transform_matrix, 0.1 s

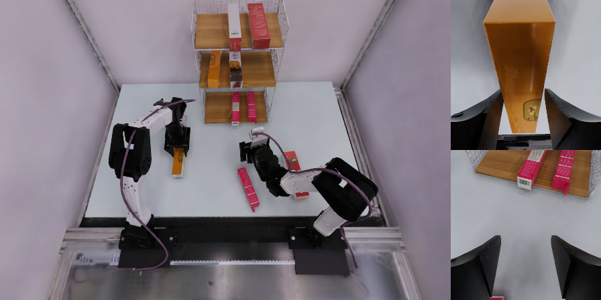R 343 -73 108, 93 29 -21, 30 -95 3, 63. L 347 218 37, 2 -1 -100, 0 -100 1, 50. Camera -173 9 947, 50 1 -86, 0 -100 -2
right matrix: 0.194 0.298 0.935 0.343 0.088 -0.954 0.286 -0.073 0.977 0.027 -0.212 0.108; gripper: 0.063
left matrix: 1.000 0.001 0.021 0.347 0.002 -1.000 -0.006 0.218 0.021 0.006 -1.000 0.037; gripper: 0.050

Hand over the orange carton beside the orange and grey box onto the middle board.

right matrix: 0.094 0.534 0.840 0.263 0.074 -0.845 0.529 -0.035 0.993 0.012 -0.119 0.136; gripper: 0.068
left matrix: 1.000 0.000 -0.016 0.343 0.000 -1.000 0.004 0.220 -0.016 -0.004 -1.000 0.024; gripper: 0.008
